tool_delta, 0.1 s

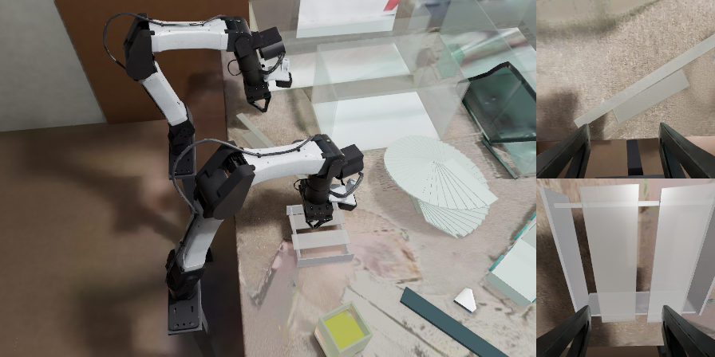R 114 992 591, -4 100 -3, 12 -3 -99, 62. L -16 922 935, 24 97 2, 11 -1 -99, 60. Camera 1082, 0 81 58, 100 0 0

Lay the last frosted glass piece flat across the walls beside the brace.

R497518434502515500508 L500500500500500500499
